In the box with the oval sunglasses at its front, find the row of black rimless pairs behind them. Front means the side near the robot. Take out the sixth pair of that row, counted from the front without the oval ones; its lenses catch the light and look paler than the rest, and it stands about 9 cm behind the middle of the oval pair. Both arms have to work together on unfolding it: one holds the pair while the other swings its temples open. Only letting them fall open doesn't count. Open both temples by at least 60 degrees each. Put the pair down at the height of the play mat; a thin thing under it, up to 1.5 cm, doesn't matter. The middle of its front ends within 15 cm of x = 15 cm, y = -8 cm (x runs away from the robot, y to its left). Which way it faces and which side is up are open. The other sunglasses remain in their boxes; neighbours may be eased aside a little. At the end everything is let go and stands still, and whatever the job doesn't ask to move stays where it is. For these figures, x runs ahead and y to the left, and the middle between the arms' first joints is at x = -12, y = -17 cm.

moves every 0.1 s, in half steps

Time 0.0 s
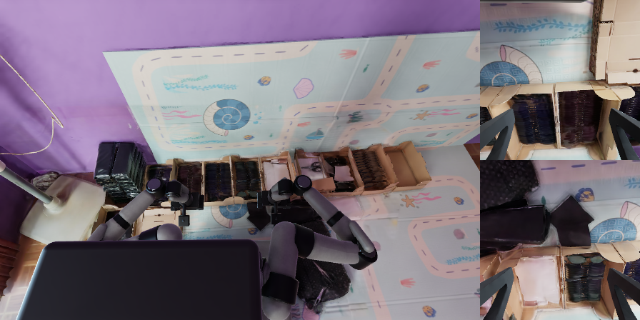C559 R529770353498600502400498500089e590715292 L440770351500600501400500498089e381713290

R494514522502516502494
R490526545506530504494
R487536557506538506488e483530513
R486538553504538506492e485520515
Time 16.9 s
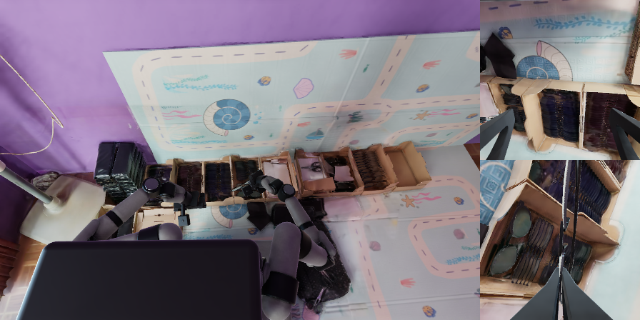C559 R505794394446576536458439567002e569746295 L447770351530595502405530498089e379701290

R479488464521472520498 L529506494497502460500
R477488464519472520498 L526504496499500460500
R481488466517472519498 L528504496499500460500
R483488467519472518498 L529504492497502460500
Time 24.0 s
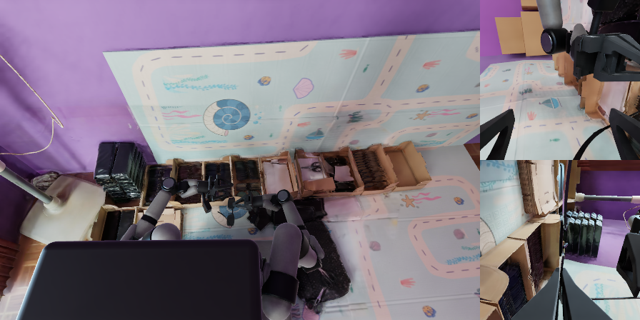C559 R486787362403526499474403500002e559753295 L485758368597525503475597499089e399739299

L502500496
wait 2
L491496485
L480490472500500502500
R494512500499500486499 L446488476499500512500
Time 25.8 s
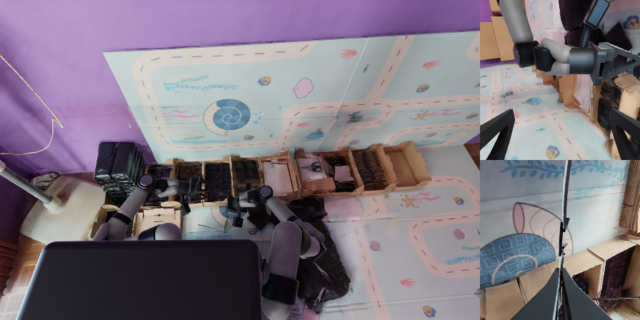C559 R479808361454589497411454500002e560745305 L463753362589545501455589499089e384719293

R486528501499498462499 L498498502
R484528503499498464499
R482526503501500464499
R486532505501500462499
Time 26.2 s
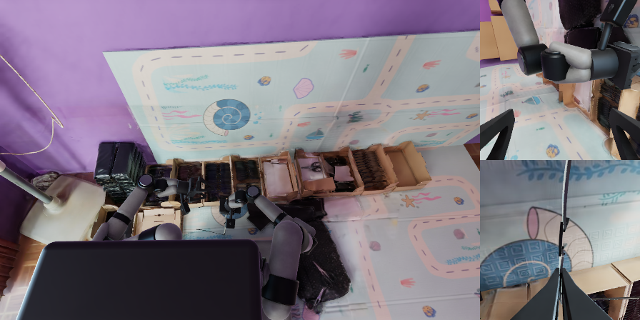C559 R476814360479598495402479500002e553746310 L463753362589545501455589499089e384719293

R486536503501498460499
R488546503500498470499
R486552503502498478499
R494550502501500488499
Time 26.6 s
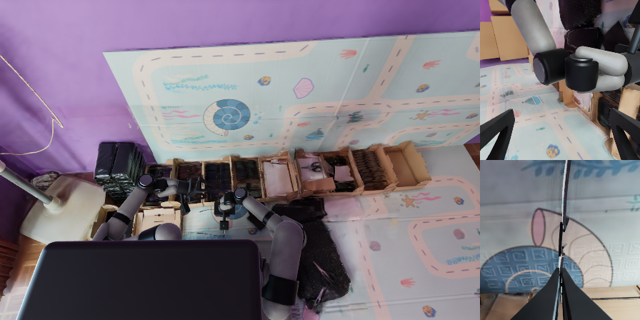C559 R475824361499600496400499499002e543747314 L463753362589545501455589499089e384719293

R494542498
R492526499
R496520496
R496510498
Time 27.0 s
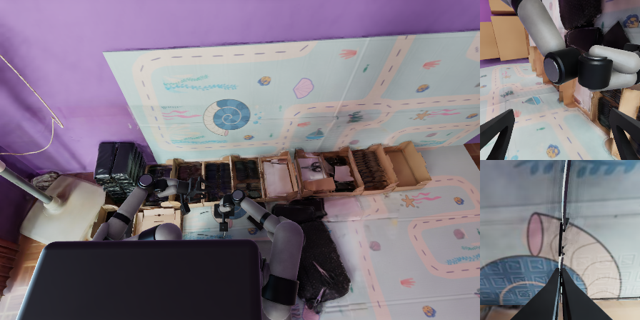C559 R475829361501600497400501499002e540748314 L463753362589545501455589499089e384719293

R498504498
hold
hold
R498500500500500502519
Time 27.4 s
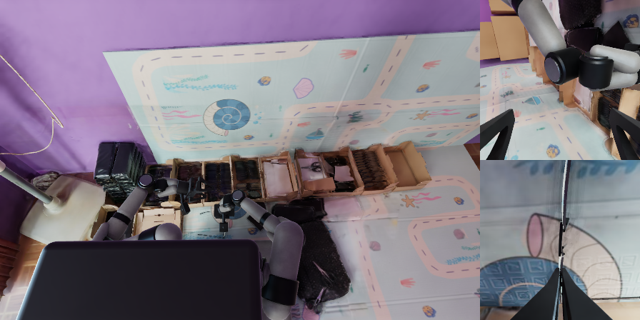C559 R475829361500600496400500499004e540748314 L463753362589545501455589499089e384719293

R498500500500500502519
R498500500500500500515
hold
hold
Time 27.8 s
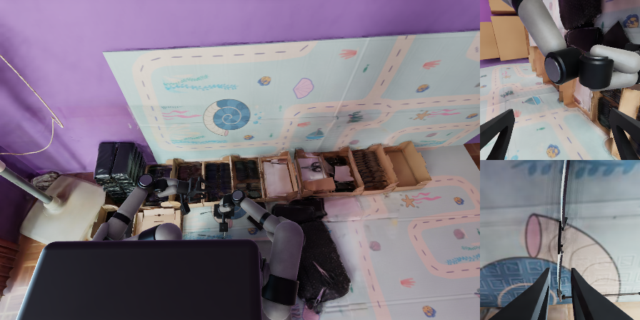C559 R474829361500600496400500499019e540748314 L463753362589545501455589499089e384719293

hold
hold
R500478500500500500516
R500458500500500500516
R510438501500500502529
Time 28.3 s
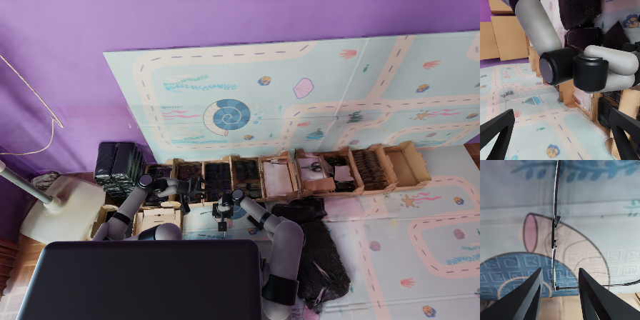C559 R473825360499600496400499499033e541748314 L463753362589545501455589499089e384719293

R530436502500500498521
R552432504500500496531
R560430505500500498520e573446514
R566432507500502498528e575434518
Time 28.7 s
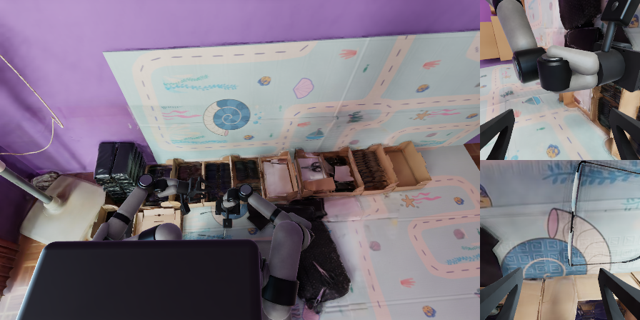C559 R481811360498600495400498499075e553742315 L463753362589545501455589499089e384719293

R569434510502502496519
R546452506502500498511
R528472502e529456512
R516490501e515466513
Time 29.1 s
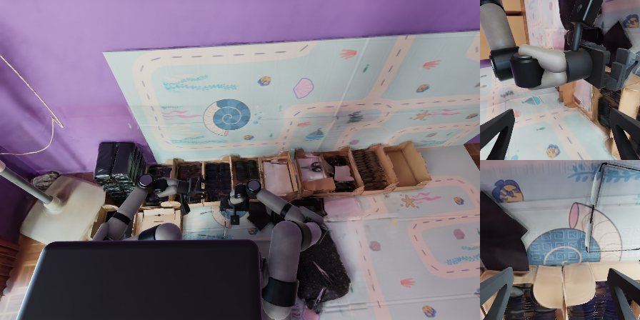C559 R488802360499600496400499498089e561734316 L463753362589545501455589499089e384719293

R508492505
R508500505
R504502500
R504502500
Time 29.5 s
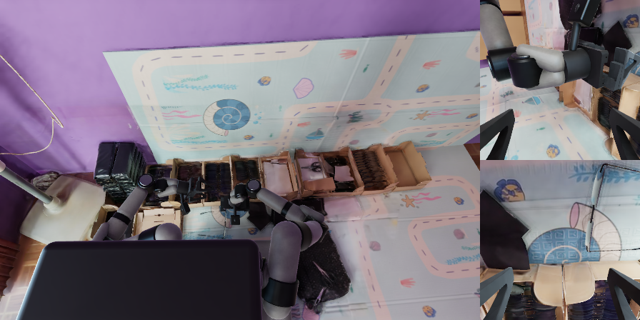C559 R488802360499600496400499498089e562732317 L463753362589545501455589499089e384719293

R504502500
R504500502
hold
hold
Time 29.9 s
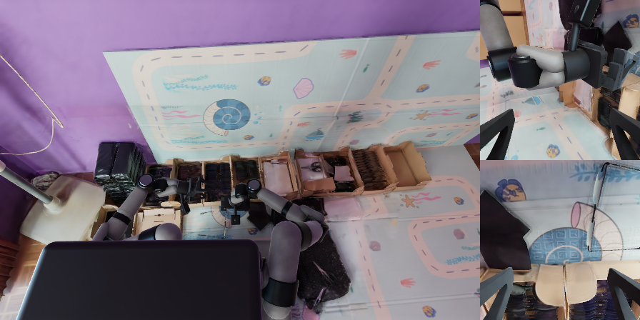C559 R489802360499600496400499498089e562731317 L463753362589545501455589499089e384719293

hold
hold
hold
hold
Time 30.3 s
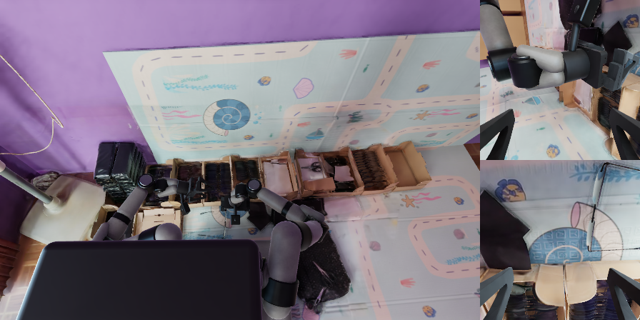C559 R489802360499600496400499498089e562731317 L463753362589545501455589499089e384719293

hold
hold
hold
hold
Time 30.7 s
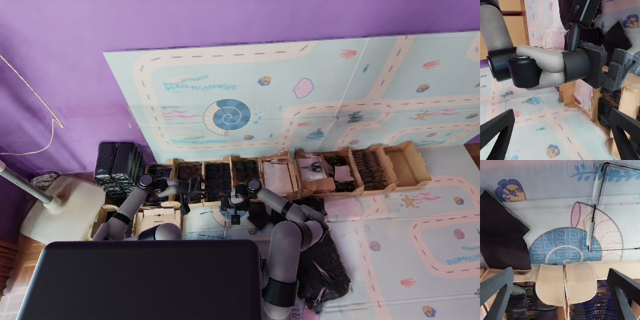C559 R489802360499600496400499498089e562731317 L463753362589545501455589499089e384719293

hold
hold
hold
hold
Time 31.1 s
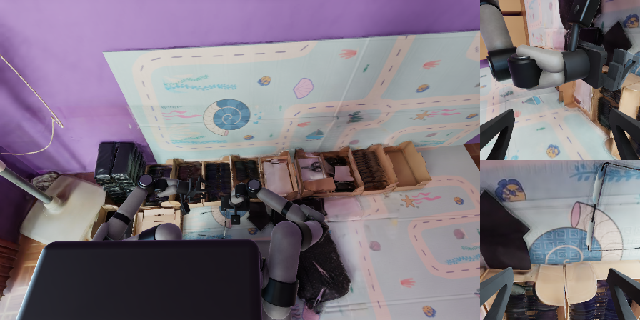C559 R489802360499600496400499498089e562731317 L463753362589545501455589499089e384719293

done
